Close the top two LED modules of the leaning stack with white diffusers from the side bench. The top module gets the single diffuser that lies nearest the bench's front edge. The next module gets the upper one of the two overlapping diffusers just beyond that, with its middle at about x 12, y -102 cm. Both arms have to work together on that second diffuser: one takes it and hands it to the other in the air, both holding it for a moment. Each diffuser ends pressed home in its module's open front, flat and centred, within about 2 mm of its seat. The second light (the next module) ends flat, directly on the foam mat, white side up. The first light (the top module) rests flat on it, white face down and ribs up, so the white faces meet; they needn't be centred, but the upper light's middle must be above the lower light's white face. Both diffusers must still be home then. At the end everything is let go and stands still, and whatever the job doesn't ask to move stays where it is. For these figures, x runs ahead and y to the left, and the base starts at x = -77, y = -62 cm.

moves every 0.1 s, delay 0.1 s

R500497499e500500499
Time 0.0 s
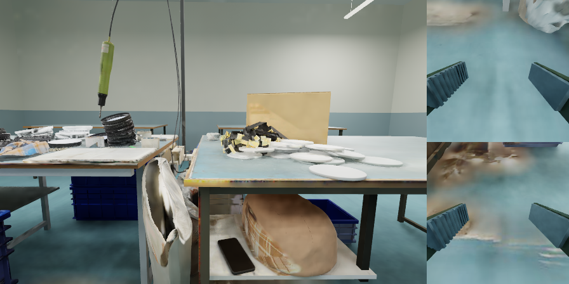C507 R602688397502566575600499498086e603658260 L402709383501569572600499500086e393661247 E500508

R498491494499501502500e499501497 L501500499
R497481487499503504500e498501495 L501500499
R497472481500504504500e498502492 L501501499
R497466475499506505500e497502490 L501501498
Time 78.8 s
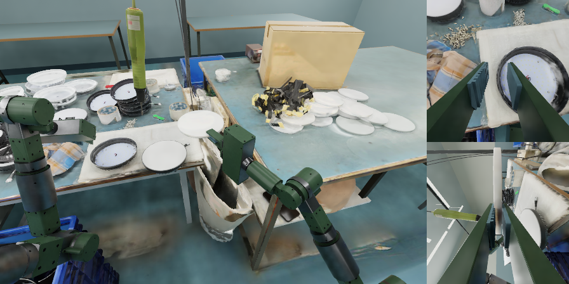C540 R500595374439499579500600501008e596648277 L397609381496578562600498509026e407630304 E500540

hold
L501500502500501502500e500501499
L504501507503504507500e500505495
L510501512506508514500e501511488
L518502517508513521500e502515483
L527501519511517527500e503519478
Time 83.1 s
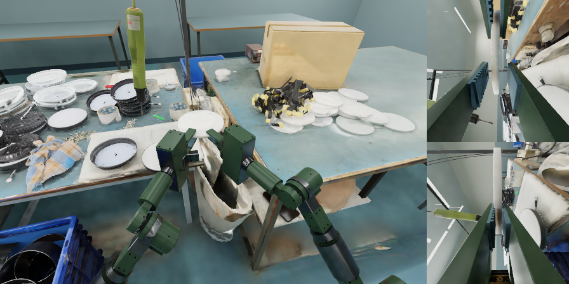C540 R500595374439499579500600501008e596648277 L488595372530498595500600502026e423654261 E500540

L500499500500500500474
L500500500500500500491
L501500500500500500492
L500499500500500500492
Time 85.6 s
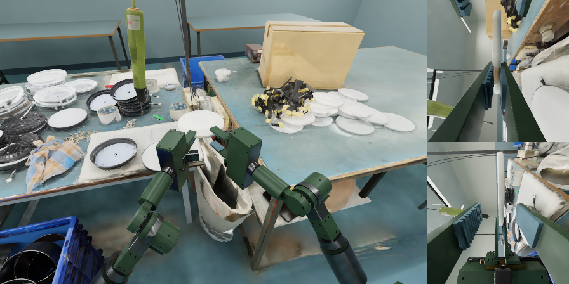C540 R503594369439499579499600501048e598650274 L488595372530498595500600502008e423654261 E500540

R504500496
R503500497
R502500497
R502500497
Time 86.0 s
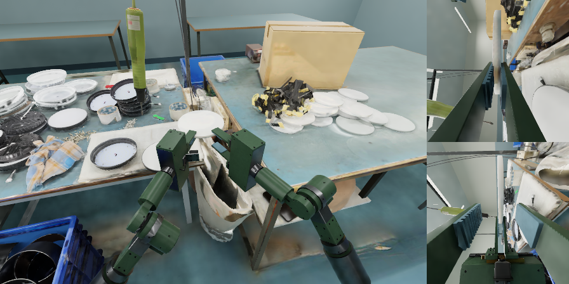C540 R504594367439499579499600501048e599650273 L488595372530498595500600502008e423654261 E500540

R502500498
R501494499500500500508
R500488500500500500508
R500489500
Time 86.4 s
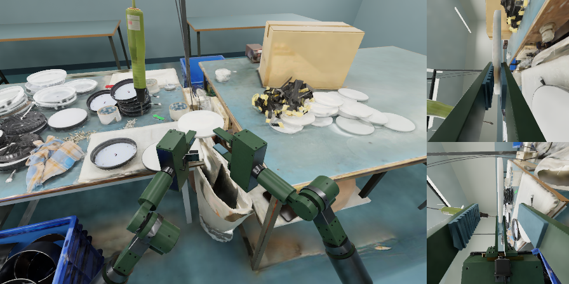C540 R506592367439499580500600500055e599650273 L488595372530498595500600502008e423654261 E500540

R500495500
hold
hold
hold
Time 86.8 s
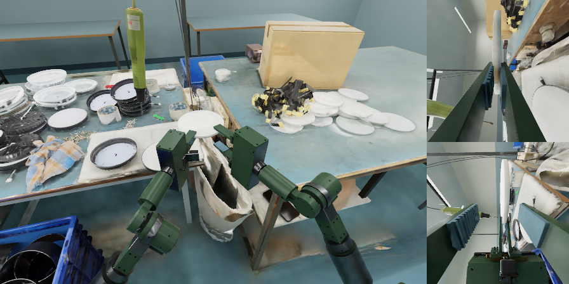C540 R506591367439499579499600500055e599650275 L488595372530498595500600502008e421654260 E500540

L480509503498495500492e494501496
L430528506493482501492e477505488
L378541501491468502492e459507479
L353537487493461501492e451506473
L365523475497464501492e454503475
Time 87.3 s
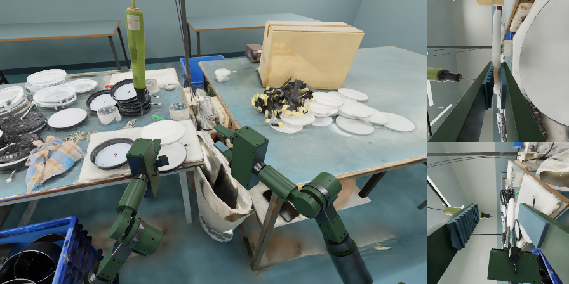C540 R506591367439499579499600500055e599650275 L442609372488509599502600492008e411656255 E500540

L414509477500477501492e469500483
L468502490500492501492e487499493
L494500498
hold
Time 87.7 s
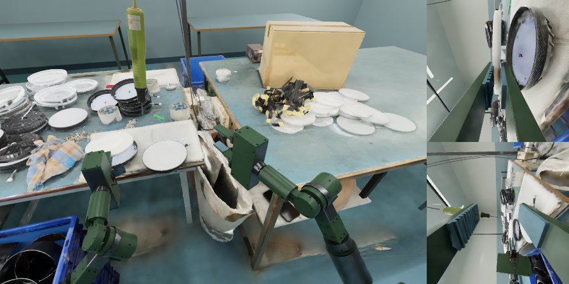C540 R506591367439499579499600500055e599650275 L419612366468509594503600491008e400657249 E500540

hold
hold
L501503500
L502507500
L502507500
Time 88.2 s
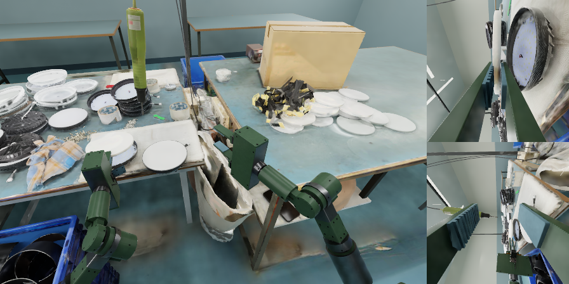C540 R506591367439499579499600500055e599650275 L420613366468509594502600491008e400657248 E500540

L501506500
L501506500
L501505500
L501504500
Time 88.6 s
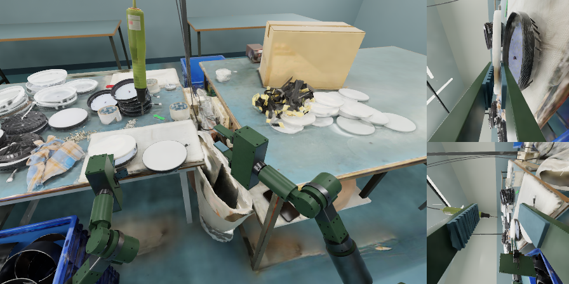C540 R506591367439499579499600500055e599650275 L421615366469509594502600491008e400657247 E500540

L500504500
L500503500
L500502500
L500503500
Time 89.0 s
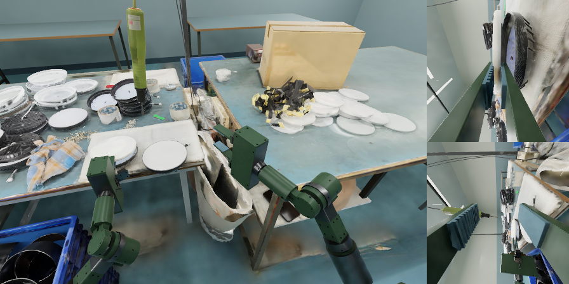C540 R506591367439499579499600500055e599650275 L421617366469509594502600491008e399657246 E500540

L500504500
L500503500
hold
L499500502
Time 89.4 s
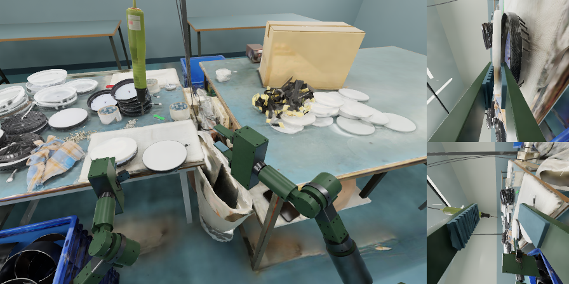C540 R506591367439499579499600500055e599650275 L421618367468509594502600491008e399657245 E500540

L499500503
L499500503
L499500503
L499499503
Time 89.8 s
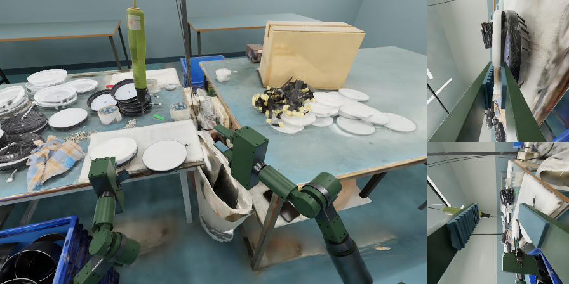C540 R506591367439499579499600500055e599650275 L421619368468509594502600491008e398657246 E500540

L499499503
L499500502
hold
hold
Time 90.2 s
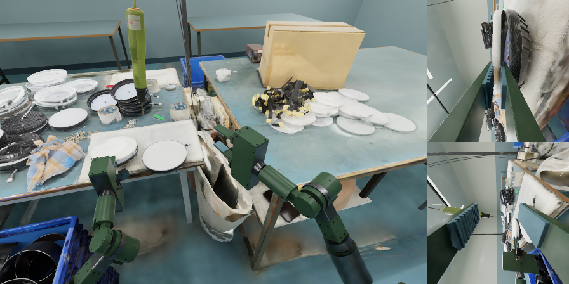C540 R506591367439499579499600500055e599650275 L420619368468509594502600491008e398657247 E500540

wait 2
L500498500500500500514
L500496500500500500506
L500498500
hold
L502499495
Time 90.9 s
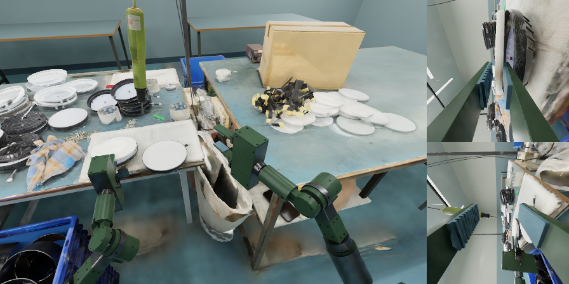C540 R506591367439499579499600500055e599650275 L420617368469508595502600492015e398657246 E500540

L504499490
L504499489
L503499489
L503498490
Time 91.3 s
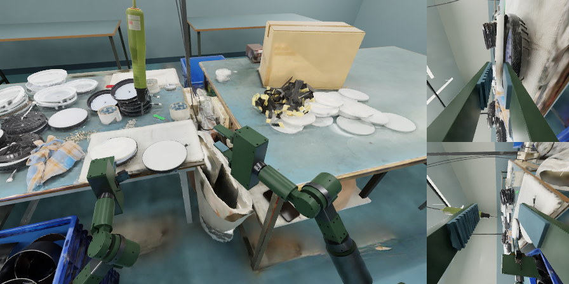C540 R506591367439499579499600500055e599650275 L422617364468508595502600492015e399657244 E500540

L503497491
L502498494
L501494497
L500488498
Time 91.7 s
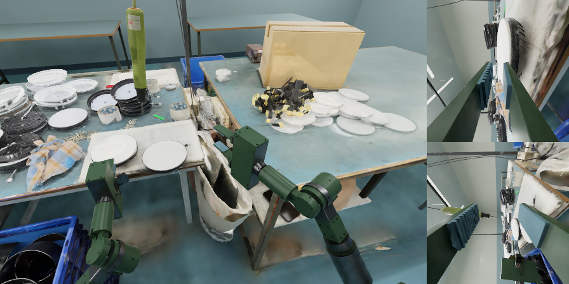C540 R506591367439499579499600500055e599650275 L422615361468509594502600491014e401658243 E500540

L500486498
L501485499
L501486499
L500486499
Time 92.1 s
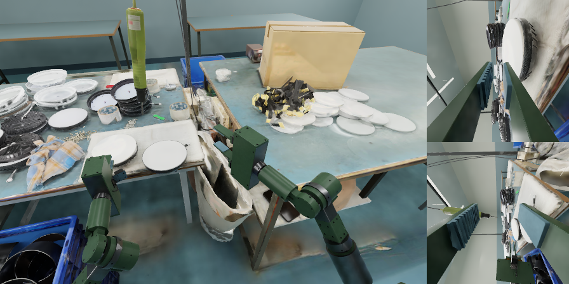C540 R506591367439499579499600500055e599650275 L423610361468509594502600492014e403658245 E500540

L500491499
L500497500
hold
hold
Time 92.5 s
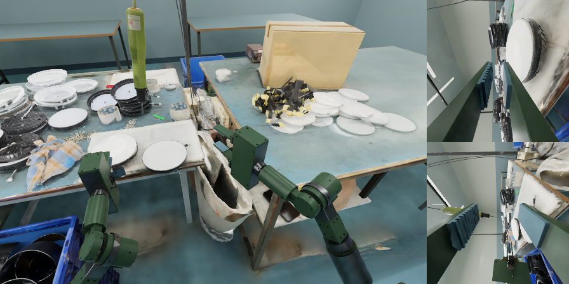C540 R506591367439499579499600500055e599650275 L423607361468508594502600492014e405657249 E500540

hold
L498501503499499499500e503499505
L490503513495497498500e507497519
L483506525490495497500e512493538
L480505532486494496500e515488552
L483504533483496494500e517483559
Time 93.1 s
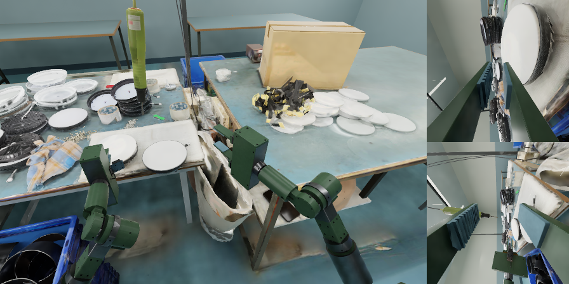C540 R506591367439499579499600500055e599650275 L416611372463528589508596474014e410653264 E500540

L490500532483499492500e518477560
L498496527484502492500e518474557
L505493521485504492500e516473549
L508491514488505493500e513476539
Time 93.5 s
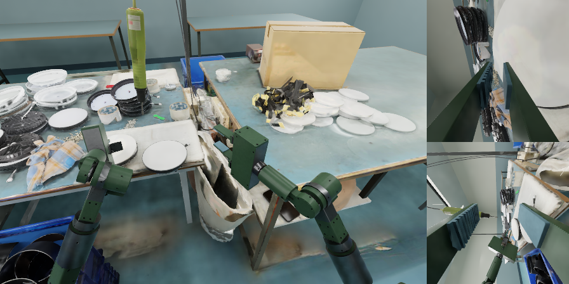C540 R506591367439499579499600500055e599650275 L415611381469550580517586452014e416646283 E500540

L506492508494504496500e507485522
L503496503e502494507
hold
hold
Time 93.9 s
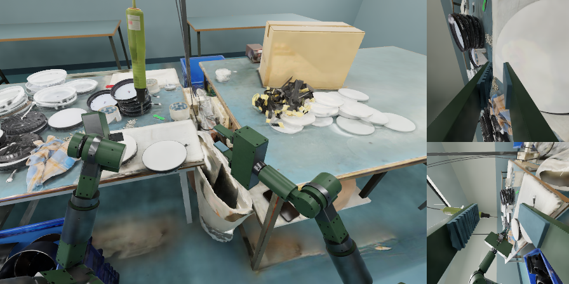C540 R506591367439499579499600500055e599650275 L416609384473555579518583448014e418641290 E500540

hold
hold
L500506500500500500486
L500512501500500500486
L500514501
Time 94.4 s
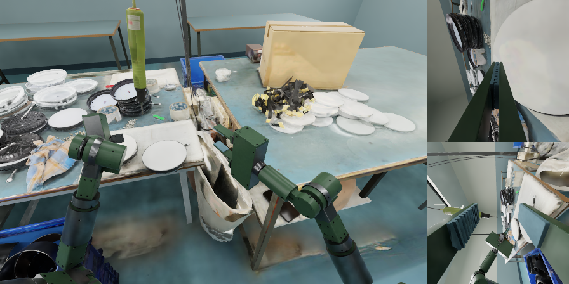C540 R506591367439499579499600500055e599650275 L416612384473556579518583447000e418642289 E500540

L500514500
L500512500
L500510500
L500510500
